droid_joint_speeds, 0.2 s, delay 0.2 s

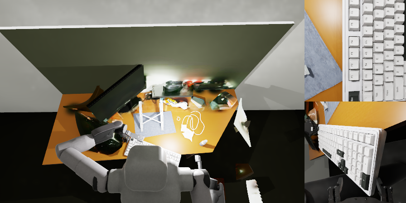R joints -76 9 31 -126 39 49 54, 70 -185 41, 37 73 -58, -9 -59 -80, 70. L joints -67 58 98 -115 -1 36 -60, 295 170 14, -4 -11 -99, -94 33 0, 0. Camera -8 0 1258, 46 -1 -89, -1 -100 1

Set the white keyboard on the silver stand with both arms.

[-0.07, -0.05, 0.06, -0.10, 0.02, 0.05, 0.00, 0.00, -0.17, 0.05, 0.10, -0.06, -0.12, -0.02, 0.02, 1.00]
